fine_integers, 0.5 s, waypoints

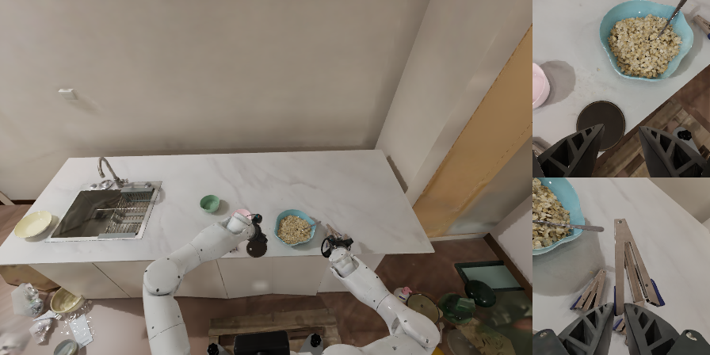R 563 -384 126, 78 -20 -60, 18 -84 51, 7. L 575 -13 200, 37 -33 -86, -67 -74 0, 30. Camera -65 -10 1250, 69 -4 -72, -8 -100 -2
56259,-38448,12557,24344,5430,11158,748,57465,-1253,20003,26775,-10240,7205,3005

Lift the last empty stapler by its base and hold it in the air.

56201,-25706,13678,20558,10304,13681,0,57443,-2547,20470,25572,-12503,6742,3048
